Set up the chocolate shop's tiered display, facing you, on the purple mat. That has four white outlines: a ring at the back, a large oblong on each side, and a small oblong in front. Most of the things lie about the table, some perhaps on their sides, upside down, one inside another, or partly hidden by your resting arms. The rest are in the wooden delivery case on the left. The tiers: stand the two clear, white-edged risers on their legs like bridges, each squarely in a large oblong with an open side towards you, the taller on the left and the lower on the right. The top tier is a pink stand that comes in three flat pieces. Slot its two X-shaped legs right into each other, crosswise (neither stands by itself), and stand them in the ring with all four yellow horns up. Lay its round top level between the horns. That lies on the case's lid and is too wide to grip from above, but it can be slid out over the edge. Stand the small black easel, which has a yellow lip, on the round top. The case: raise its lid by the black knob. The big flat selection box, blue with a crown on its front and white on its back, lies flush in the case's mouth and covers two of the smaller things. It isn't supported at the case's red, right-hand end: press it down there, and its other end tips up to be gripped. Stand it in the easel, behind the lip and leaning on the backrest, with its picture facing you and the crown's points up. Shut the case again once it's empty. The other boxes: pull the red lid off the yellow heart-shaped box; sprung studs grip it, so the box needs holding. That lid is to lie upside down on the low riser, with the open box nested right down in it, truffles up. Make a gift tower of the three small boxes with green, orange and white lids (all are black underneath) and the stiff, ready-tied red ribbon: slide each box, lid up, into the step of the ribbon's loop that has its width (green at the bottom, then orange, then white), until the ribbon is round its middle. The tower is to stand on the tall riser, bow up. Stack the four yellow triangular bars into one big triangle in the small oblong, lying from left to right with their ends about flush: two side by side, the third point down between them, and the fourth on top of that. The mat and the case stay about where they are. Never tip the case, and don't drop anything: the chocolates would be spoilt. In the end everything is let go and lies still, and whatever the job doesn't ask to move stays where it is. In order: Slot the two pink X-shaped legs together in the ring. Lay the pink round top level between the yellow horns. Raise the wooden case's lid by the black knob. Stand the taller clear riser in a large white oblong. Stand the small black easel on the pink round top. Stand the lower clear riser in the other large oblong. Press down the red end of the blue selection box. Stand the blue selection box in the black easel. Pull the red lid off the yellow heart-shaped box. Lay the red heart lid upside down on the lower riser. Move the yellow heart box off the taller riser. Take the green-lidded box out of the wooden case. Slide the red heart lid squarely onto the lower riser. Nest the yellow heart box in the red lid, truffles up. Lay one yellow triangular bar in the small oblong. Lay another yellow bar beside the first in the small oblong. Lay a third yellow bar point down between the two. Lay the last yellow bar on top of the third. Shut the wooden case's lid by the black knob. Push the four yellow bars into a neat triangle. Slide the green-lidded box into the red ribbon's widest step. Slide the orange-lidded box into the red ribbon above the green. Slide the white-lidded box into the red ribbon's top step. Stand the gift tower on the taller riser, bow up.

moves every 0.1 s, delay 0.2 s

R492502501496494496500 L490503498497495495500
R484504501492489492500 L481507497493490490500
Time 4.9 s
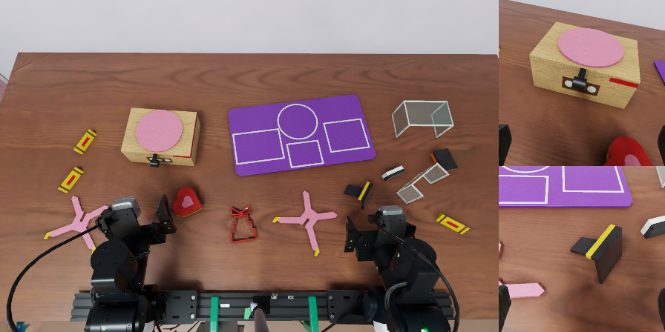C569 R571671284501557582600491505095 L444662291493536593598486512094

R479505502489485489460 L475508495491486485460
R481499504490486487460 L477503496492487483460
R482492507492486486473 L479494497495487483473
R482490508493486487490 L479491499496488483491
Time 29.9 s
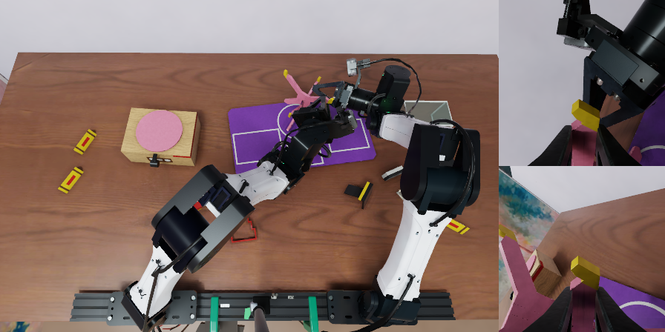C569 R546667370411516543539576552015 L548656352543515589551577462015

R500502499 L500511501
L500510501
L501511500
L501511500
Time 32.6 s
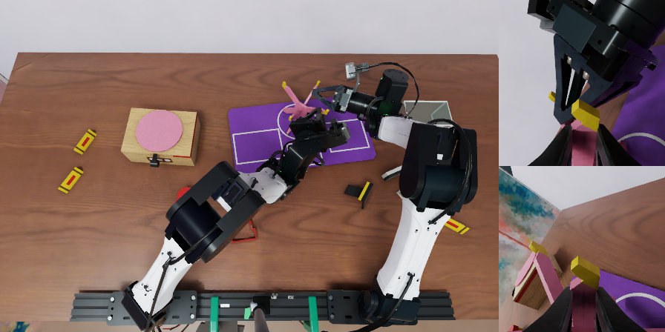C569 R546669369410515542537577551015 L548668351544517588550577461015

L501504505
L501504505
L501503505
L501503504
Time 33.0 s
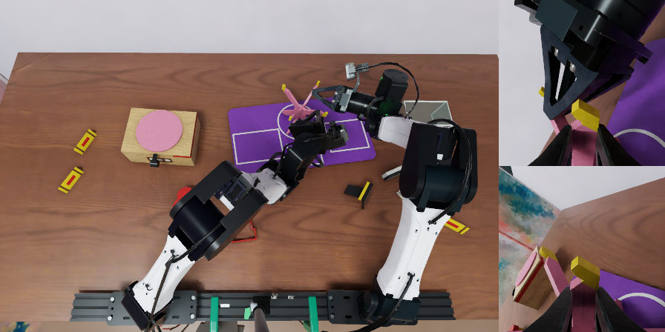C569 R546669369410515542537577551015 L548670351544517588550577461015

L501503504
L501503504
L501503504
L501503504
L501503504
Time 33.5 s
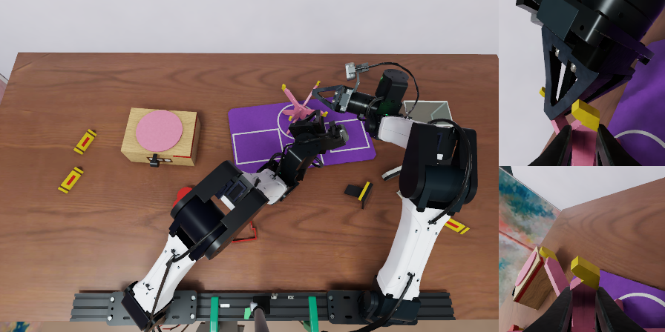C569 R546669369410515542537577551015 L548670351544516588550577461015

L501503503
L501503502
L500503501
L500502500
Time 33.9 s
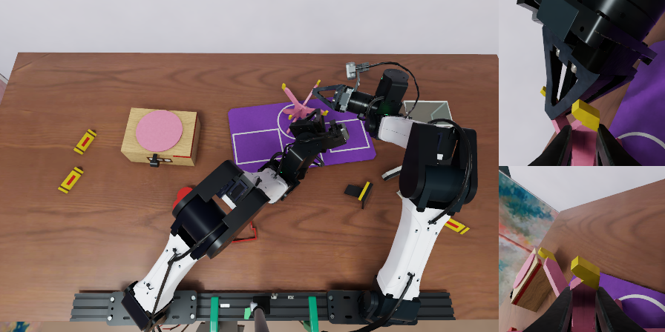C569 R547669370411516543538577551015 L548670352543515589551577462016

L500502500
R499500498 L500502500
R499500498 L499502500
R499500498 L499502500
R499500498 L499502500
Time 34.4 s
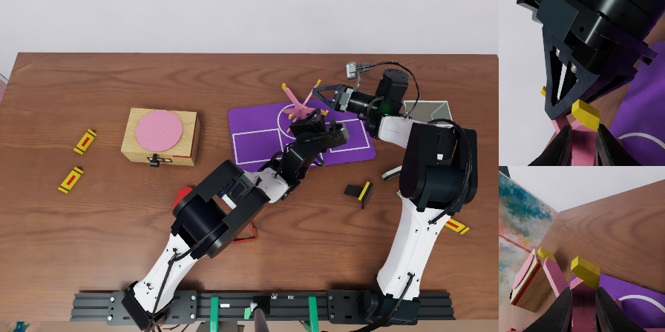C569 R547669370411516543538577551015 L548670352543515589551577462016

R499500498 L499502500
L499502500
hold
R499500499500499500524 L499502500500500500523
R499500499500499500524 L499502500500500500523
R499499500500499500518 L500501500500500500518
R499497500 L502490499
R499497500 L503487498502501497500
R499497500 L503487498502501498500
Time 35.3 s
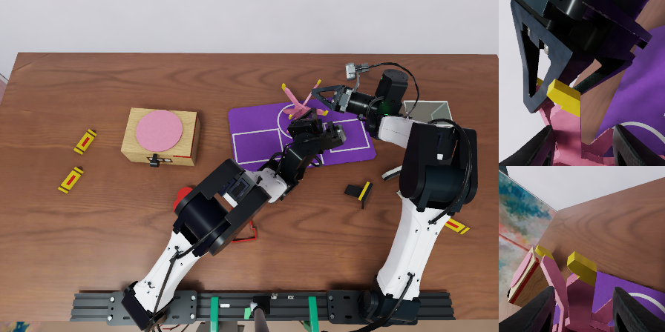C569 R547670370411517543539577551038 L547675353542518589549578461037

R499496499 L502487497502501498500
R499495497 L501486496
R504494495 L498486491
R509494493 L496486486
R514493491 L495484483
R517489491 L494483483
